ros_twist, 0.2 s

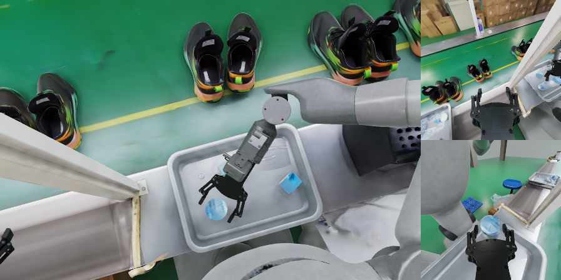R 198 27 129, -62 70 -36, 75 66 0, 70. L 262 422 340, 76 -30 -58, -38 -92 -3, 70. Camera 180 50 942, 21 -6 -98, -29 -96 0

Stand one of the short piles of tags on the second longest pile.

right_twist: {linear: {x: 0.002, y: -0.002, z: 0.039}, angular: {x: 0.00, y: 0.00, z: 0.00}}
right_gripper: {position: 0.070}
left_twist: {linear: {x: 0.000, y: 0.000, z: 0.000}, angular: {x: 0.00, y: 0.00, z: 0.00}}
left_gripper: {position: 0.070}
